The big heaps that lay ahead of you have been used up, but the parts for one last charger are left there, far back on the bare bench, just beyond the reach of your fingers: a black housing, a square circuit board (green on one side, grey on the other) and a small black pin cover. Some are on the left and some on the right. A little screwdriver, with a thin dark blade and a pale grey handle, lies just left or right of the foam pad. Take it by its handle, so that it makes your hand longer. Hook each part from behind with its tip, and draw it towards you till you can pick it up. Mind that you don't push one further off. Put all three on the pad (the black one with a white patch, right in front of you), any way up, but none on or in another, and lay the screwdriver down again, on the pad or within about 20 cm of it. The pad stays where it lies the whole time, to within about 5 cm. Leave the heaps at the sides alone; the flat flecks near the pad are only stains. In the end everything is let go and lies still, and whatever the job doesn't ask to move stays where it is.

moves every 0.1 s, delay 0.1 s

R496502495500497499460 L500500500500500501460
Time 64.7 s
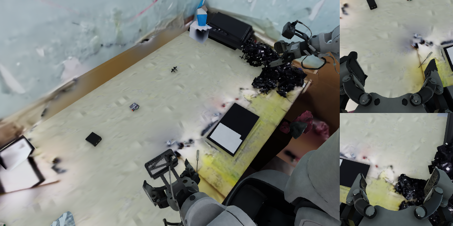C555 R608643420428560535543499590121e692630334 L496640291457560567583498556121e593624220

R491504489501495498460 L499500500500501503460
R484507481502491497460 L499500500500502505460
R480509475502487496460 L499500500500502505460
R479510473502486495460 L499501500500503505460
R479510474502487495463 L499501500500503506464
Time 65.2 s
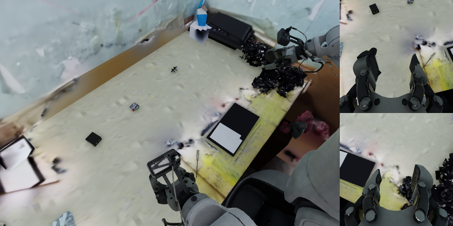C555 R602646412427563526529495595055e693629336 L495640291454557568584504554055e595624220

R478509473502487496478 L499502499500502506480
R477509474503487496491 L499502499500502506492
R478510474503487495500 L499501499500502505500e503494490
R478509474502486495500 L499501499501502505500e501492487
R478509474502486496500 L499502499500503506500
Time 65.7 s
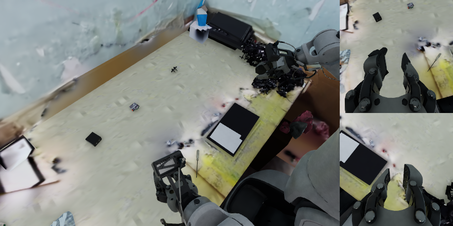C555 R591651399428568512506489599026e693630341 L494639291450550571585513550027e597622218

R478509475502487496500 L500503500499503506500
R478510474502487495500e497500525 L500502501500503506500
R478509475503486495500e496499529 L500502501500503505500e500492487
R479510475503486495500 L500502499500502505500e498490483
R479509475503487496500 L500502499499502506500
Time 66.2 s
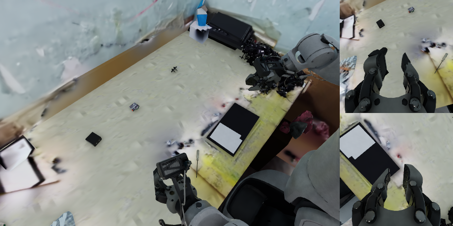C555 R580656385433574498481486597026e689631351 L493639291448544573585523547027e598620214

R478509475503487496500 L500503500500502505500
R478509475502487496500e484499530 L499501500500503505500
R477508475502487496500e483498533 L499501500500503506500e496493488
R480510477504486495500 L499501500500503506500e496492487
R479509476503486495500 L500504500499503505500
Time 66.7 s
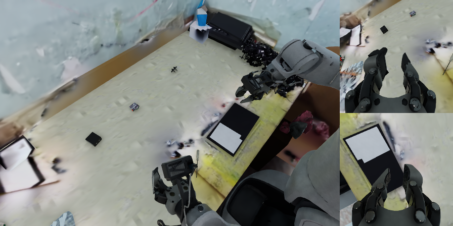C555 R570661372441579486458484589026e681631362 L492639291447538576584532543027e598617210

R477508475502487496500e472498523 L499502500500502506500
R476508474502487496500e471496526 L499501500500502506500
R479509477504487495500 L499502499500502505500
R478509477503487496500 L498501500500502506500
R476508474502487496500e465494516 L498501500500502506500
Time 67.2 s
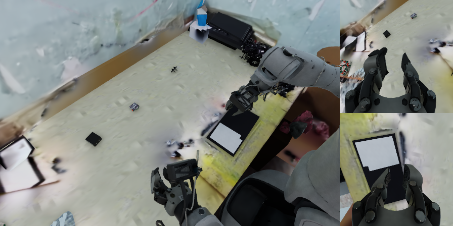C555 R560667359452585477437485576026e666631371 L491639291446532578582542540027e597616208

R477508474502487496500e464490520 L499501500500503506500
R478508477503486496500 L499502500500503506500
R478508476503487496500 L499502500500502505500
R477508474503487496500 L499502500500502505500
R477508473502487496500e458484508 L499501500500502506500
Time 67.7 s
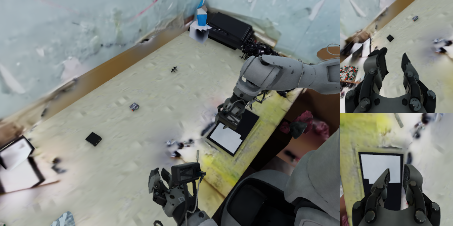C555 R549672346466589471420488558026e647628374 L490639291446525580578550537027e596615206

R477507474502487496500e457480510 L499501500500502506500
R477508480504487496500 L499501500500503506500
R477508476503487496500 L498502500500503506500
R477508473502487495500e455478491 L498502500500502506500
R479506475502488496500e457475493 L499501500500502505500
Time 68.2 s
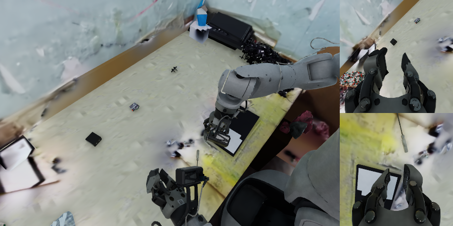C555 R539677332481593467408494538026e628621373 L490639291447519583573559534027e594614205

R485503488503492498500 L500500500500502503500
R489503489502494498500 L499500500500501503500
R489504488502494498500 L499500501500501504500
R489503487502494498500e476479495 L499501501500501503500
R491502489501495498500e478478499
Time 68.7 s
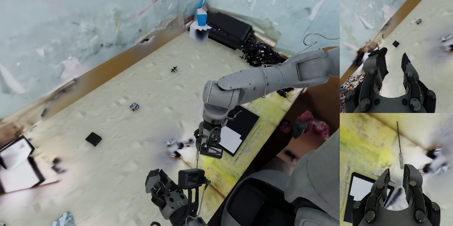C555 R532680324490594468403498524026e614613368 L489639291448515584570564532027e593614204

R492502498503496499500 L499500501500501502500
R494502497501497499500
R496502495501497499500
R496501496e488484500 L500499500500501502500
R496501495500497500500e487482501
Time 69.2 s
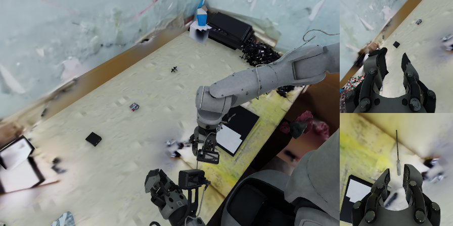C555 R529681320494595468402500518026e607607365 L489639291448514584569565531027e592614204

R495501502503496500500
R496501500
R497500498
Re496494501
Re497494502
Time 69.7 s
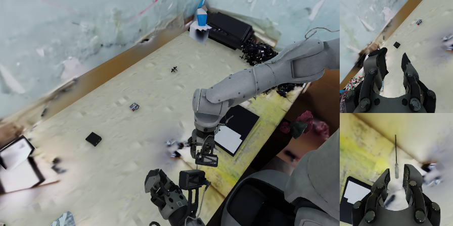C555 R528681319495595469401500515026e603602364 L489639291449514585568566531027e592614204

R499500503
hold
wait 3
R500503500503500499500
R500506501505499499500
R501511501509499499500
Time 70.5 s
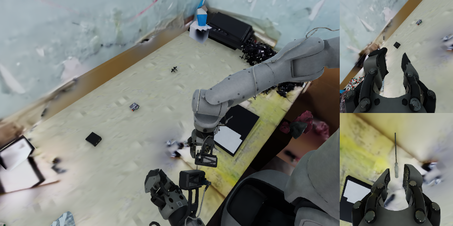C555 R528682320496596472401500515026e602601364 L489639291449513585568566531027e592614204

R501515502512499498500
R502509498507499498500e491491487
R502508497504499499500e493491491
R499509505506499500500
R500510503505499500500
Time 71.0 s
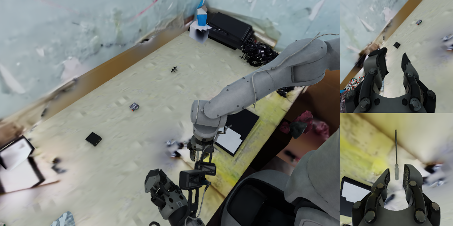C555 R528687321498599485401500514026e598598357 L489639291449513585568566531027e592614204

R501508498503499499500
R502506498
R501505498
R501507499
R502508499
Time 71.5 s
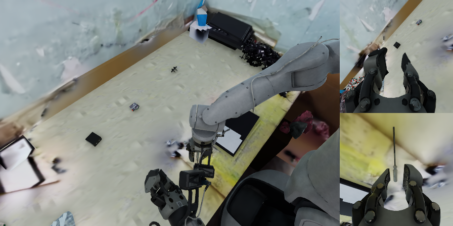C555 R527690321498599489401500513026e597598353 L489639291449513585568566531027e592614204

R503507499
R502504499
R502502499
R502501499
R502501499
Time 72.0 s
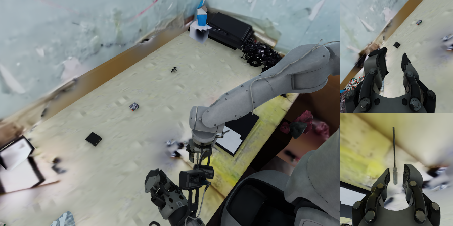C555 R527692321499599489401500513026e597599351 L489639291449513585568566531027e592614204

R502502499
R501502500
Re498496501
Re498496502
R499499502
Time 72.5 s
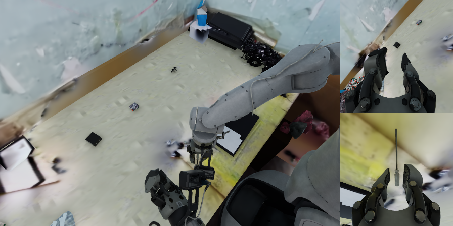C555 R528693321499599488401501513026e597598351 L489639291449513585568566531027e592614204

hold
hold
hold
hold
hold
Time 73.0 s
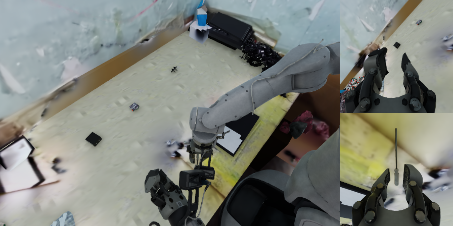C555 R528692321499599489401500513026e597598351 L489639291449513585568566531027e592614204

hold
hold
R500500500501500500473
R500500500501500500473
R500500499500500500486
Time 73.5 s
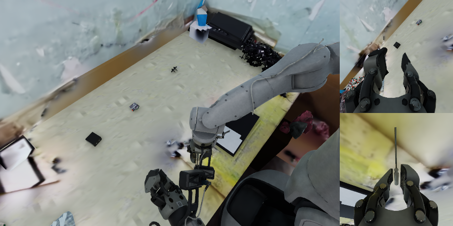C555 R528692321499599489401500513012e597598352 L489639291449513585568566531027e592614204

R500500499500500500491
R500500499500500500491
R500500499500500500491
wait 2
R500491500498501501491
R500483501496501501491
R498482509494506500491
R498485514493512500491
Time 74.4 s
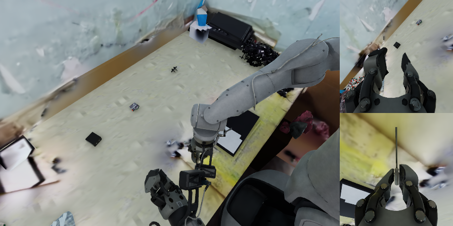C555 R528688320498599485401501515010e598597356 L489639291449513585568566531027e592614204

R498490517493516499491
R499494519493517499491
R498496519493518499491
R499497518493518498491
R500497517493518498491
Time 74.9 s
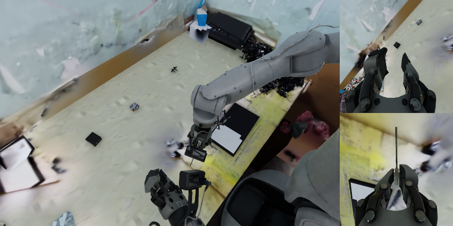C555 R527684328494596474410506543010e602598368 L489639291449513585568566531027e592614204

R501497517493517499491
R501498517493517499491
R500498518493518498491
R500497517492518498491 L503503506
R500497517493517499491 L506505512
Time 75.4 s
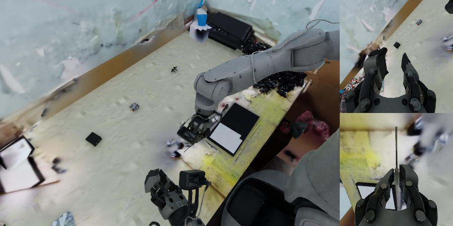C555 R526682336486593465429516569010e608601376 L489639291449513585568567531027e592614205

R501498517493517498491 L511509521
R501497516492518498491 L514511527
R500497517493518499491 L516512530
R500498517493517499491 L516511530
R500497516493517499491 L516511530
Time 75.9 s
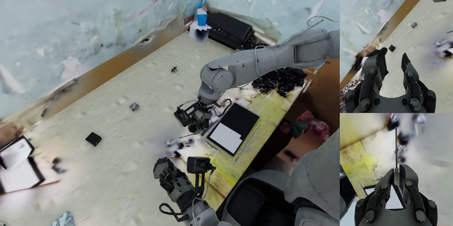C555 R525680344476588459455527585010e615604383 L495645303449514585568567530027e593617209

R500497517493518498491 L516511530
R500497516492518499491 L515512529
R500497517493518499491e518512504 L515512529
R501498517493517498491 L515512530
R500497515492517499491 L516512530
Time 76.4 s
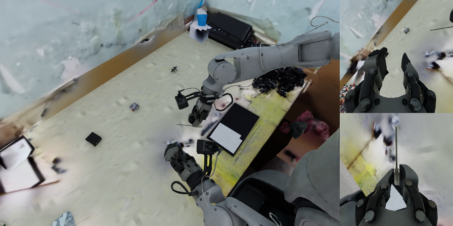C555 R524678353465584458486539591010e623608386 L502651317449513585568567530027e595622216

R499497516493518499491 L516512529
R500497516493518499491 L516512529
R500497516493517499491 L515513530
R500497517493517499491 L515512530
R500497517493518499491 L515512529
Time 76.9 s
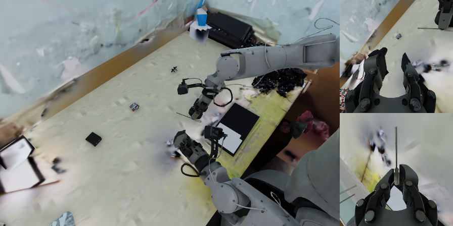C555 R524676361453579461516551585010e630612388 L510657332449513585568567530027e596626224

R500497516493518499491 L516512529
R500497516493517499491 L516513530
R500497516493517499491 L515512530
R500497516493517499491e511512492 L515512530e496506518
R500497516492517499491e510513490 L515512530
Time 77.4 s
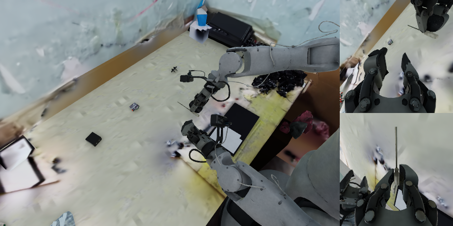C555 R523675370444576468543560568010e636616387 L517663347449513585568567531027e596629234

R499496515492518499491 L517512530
R499496513493516499491 L515511527
R499497507496510500491 L509507518
R499498506497508500491 L507506514
R499498506496508500491 L507506514
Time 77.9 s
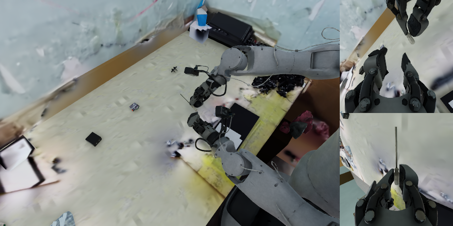C555 R523673377438575476560565548010e640620384 L524669359449513585568567531027e595631242

R499498506496508500491 L508506514
R500498505497507500491 L505504512
R499498503498505500491 L504503509
R499499503499504500491 L504503507
R499499502499503500491 L503503506
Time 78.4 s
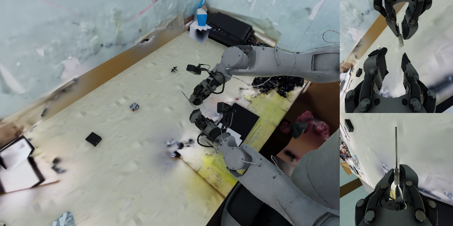C555 R522673380436574480565566537010e641622382 L527671365449513585568567531027e595631247

R500499502498503500491 L503502506
R500499503498503500491 L503502506
R500499503499503500491 L503502506e494501502
R500499502499503500491 L502502505e494501501
L501501503
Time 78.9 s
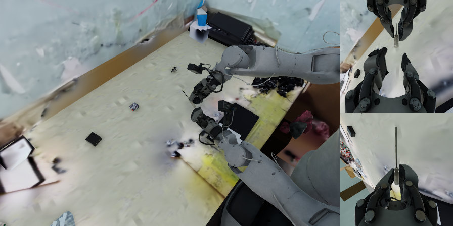C555 R522672381435574482567567532010e641623381 L528672368449513585568566531027e594632249

hold
hold
hold
L498500503
L497499507
L496498510
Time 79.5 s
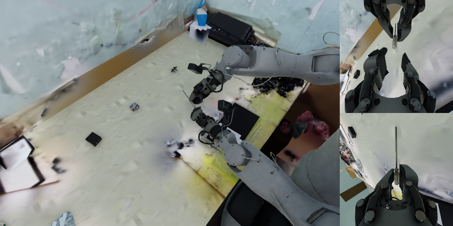C555 R522672381435574482568567531010e641623381 L528672369449513585568567531027e593632250

L496498511
L496499509
L497500507
L498501506e491501502
L498500505e491501502
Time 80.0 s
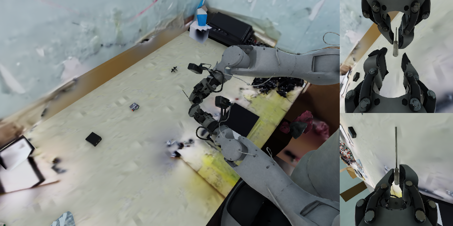C555 R522672381435574482568567531010e641623381 L526672373449513585568566531027e591632253

L498499506
L497500506
L498500504
L499500502
hold
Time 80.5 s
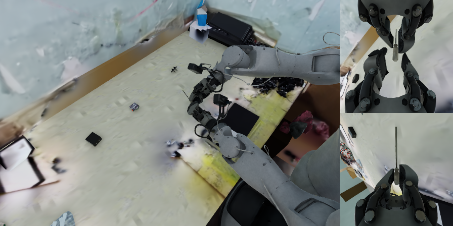C555 R522672381435574482568567531010e641623381 L525672375449513585568567530027e588632255

hold
hold
hold
L500499500500500501474
L500500500500500501474
L500500500500501500487
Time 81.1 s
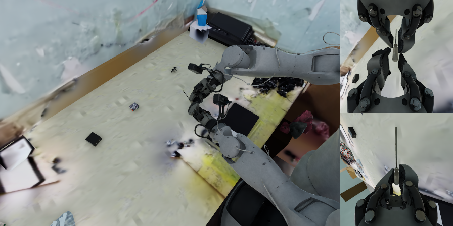C555 R522672381435574482568567531010e641623381 L525672375449513585568567531012e588632255

L500500500500500500490
L500500500500500500491
L500500500500500500490
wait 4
R500500500500500500521
R500500500500500500521
R500500500500500500516
hold
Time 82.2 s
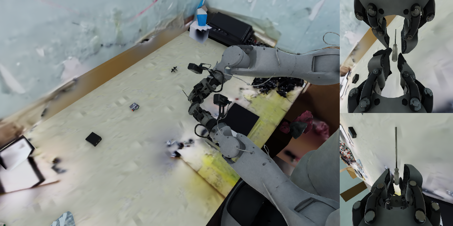C555 R522672381435574482568567531027e641623381 L525672375449513585568567531011e588632255

hold
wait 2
R505493502
R511486505
R517479509 L495500500499499498491
R521475511 L490499499499499495491
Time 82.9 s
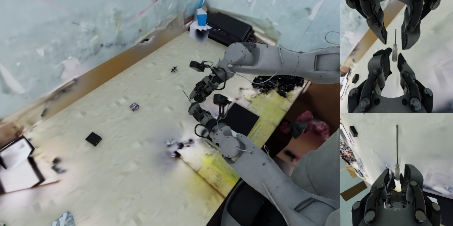C555 R525668382435574482568567531029e644623382 L525672375449514585568566530011e588632255

R517479510 L490497500499499495491
R515485508505499501500 L482497499498497492491
R517488506509498501500 L474497498497495487491
R515493504513496501500 L468493498497494486491
R512499502516495501500 L468493499497495485491e485500508
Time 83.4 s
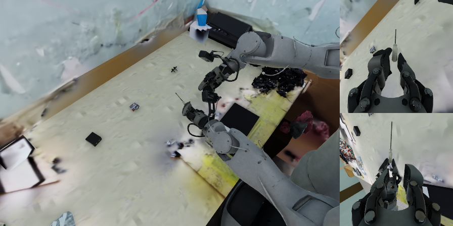C555 R533659386434574487566565538029e653621387 L516672374448527581577555531011e586632257

R510502500517494502500 L468493499497495485491e482500510
R510502499517494502500 L468492499497495487491
R511503500516495501500 L468493499497495486491
R510502499516495501500 L469494500497495486491
R510502500517494502500 L468493500497494486491
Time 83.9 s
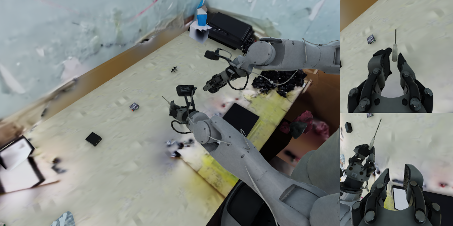C555 R538660387432573504560552562029e659619390 L501671373452547574587534535011e579632264

R510502499517494502500e513501499 L470494500497495485491
R511503499516495501500e512502498 L469493500497495485491e471492519
R509503496514495501500 L471494500497495487491e469491516
R506502498509496501500 L479495499498497493491
R506502499507497500500 L484497500499498494491
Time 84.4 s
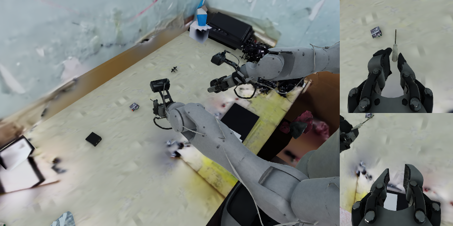C555 R542660387429568518552533579029e665619390 L487669373459562567590514542011e568628274

R505500501509498501500 L486499499498498492491
R504500500508498501500 L485497499498498493491
R504501499506498500500e505504495 L488496501499499495491
R504501500505498500500e505505494 L492498500499499496491
R503501498503499500500 L492499499499499496491e487496500
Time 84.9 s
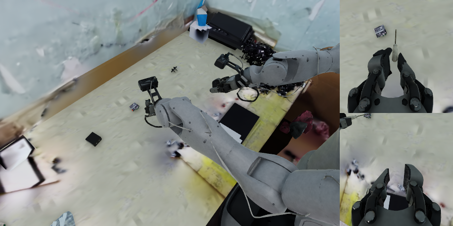C555 R544660388427564524548522585029e667618390 L480668373464568564589505545011e561625279

R502501499503499500500 L493499500499499497491e487496499
R502501499503499501500 L493499499499499498491
R502500500503499501500 L495499501499500497491
R502501499503498500500 L494500500499499497491
Re503504494 L495499499
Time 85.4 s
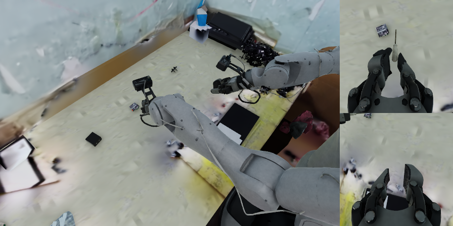C555 R545661388426562527547518587029e669619389 L477668372467571562589501546011e557623280

Re502505494
hold
hold
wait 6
R501500500502500500500 L495501504499496499491
R502500500503499500500 L490502507498492499491
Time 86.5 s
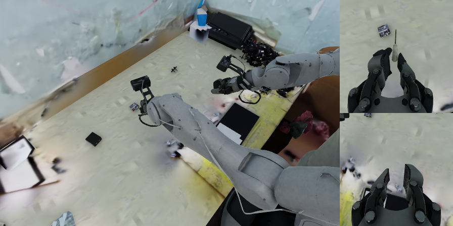C555 R545661388426561527546517587029e669620388 L476668372467572561588500548011e555621282

R504501499505498500500 L484501513498488498491
R505501501508498501500 L480502517497484497491
R505502501509498501500e507503495 L479502519497483498491
R506503501509498500500e508504493 L480503520497484498491
R506503499507498500500 L489509513498490498491
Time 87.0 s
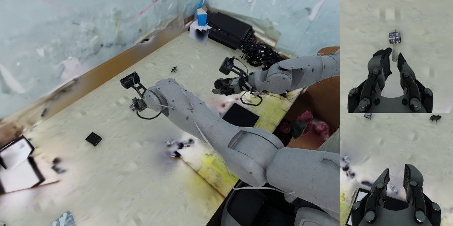C555 R547660388424557532542506590029e671620388 L466670378455577546571500570011e550613291

R505501499507497501500 L496511507499496499491
R505502500508497501500 L505511496
R506503500509498500500 L511506491
R506503499508498500500e507503494 L518503485
R506502500508498501500e509503493 L524503482e523533475
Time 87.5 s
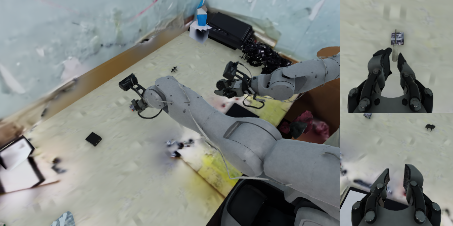C555 R549660388422550536538494592029e674620387 L466674377453578542566499575011e549610294

R506502500508498501500 L525503481e522531472
R505502499508497501500 L524502479
R506503500508497500500 L524501479
R507503501508498500500 L524501479
R506503501508498500500e508503493 L526502480
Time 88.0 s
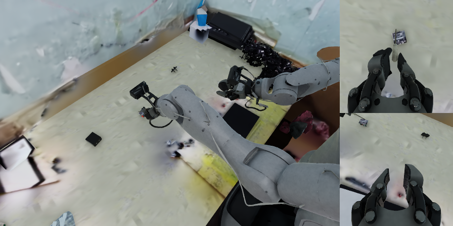C555 R551660388419543539534481592029e677620386 L477674367453578542566500575011e561623282

R506503501508498500500e508504492 L526501480
R506504500508498500500 L523497483e514512475
R505502500508498501500 L520493486e509509477
R506503501508498501500 L503488490
R507503501508498500500 L491485494501499501491
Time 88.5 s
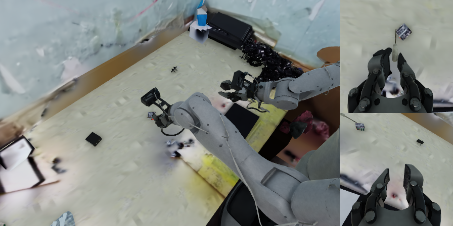C555 R553660388416536541531468590029e680621384 L488672358453578542566500575011e568629273

R507504501508498500500 L476487493501497502491
R506503501509497500500e508502493 L469494491501496502491
R506503501509497500500e508503492 L466498489501496502491
R507503501507499501500 L467498489501496502491
R506502500508498501500 L467497489501495502491
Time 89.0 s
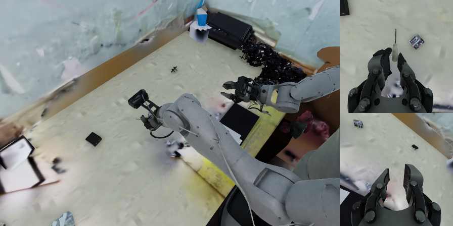C555 R555661388414528542528455585029e683621383 L475669353449576540562500579011e563628272

R505503500508497500500 L467497489501496501491
R506504501508498500500 L467497489501496501491
R506502501509498501500e506501495 L466497489501495502491
R506503500509498500500e507502493 L467498490501495502491
R506504500507498500500 L469498490501496502491
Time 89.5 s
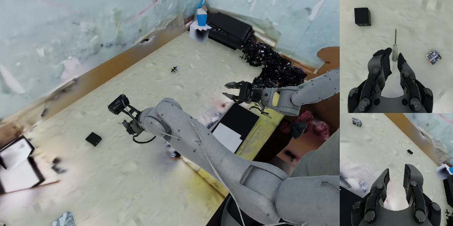C555 R558661389412520542525443578029e685620382 L458668348444574537555500583011e554625273

R503502499504498500500 L480498493
R503501500504499500500 L484498495501498501491
R503501500504499500500 L484499496
R504502500504499500500 L484499495501498501491
R503502500504499500500e505502493 L487498496
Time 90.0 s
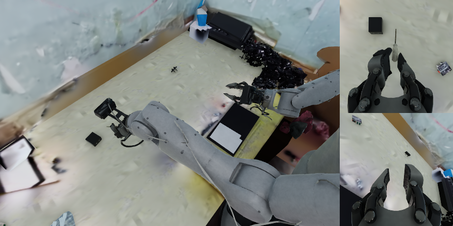C555 R559661388410516542524438574029e686620381 L448667344441573535552500586011e549622274

R503502500503499500500e505503492 L491499497500498500491
R503502501 L492499497
R502501500502500500500 L493499498
L493499498
R501501500502499500500 L494499499501499501491
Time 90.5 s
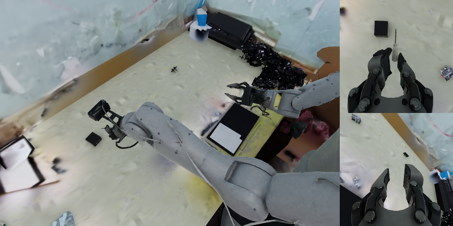C555 R560661389410514541523434572029e687621379 L444667342440573534549500587011e546620275

L494499499
Re503502494 L495499498
Re503502494 L496499499
R502501500
hold
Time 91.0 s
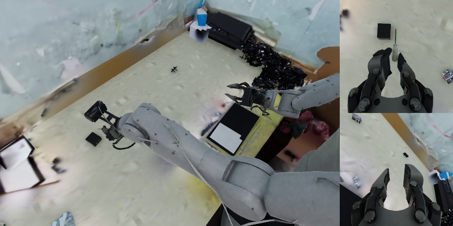C555 R560661388410514541522434571029e688621378 L441667342439572534548500587011e545619275

hold
hold
L494501499
L487502498
L476503495500501501491
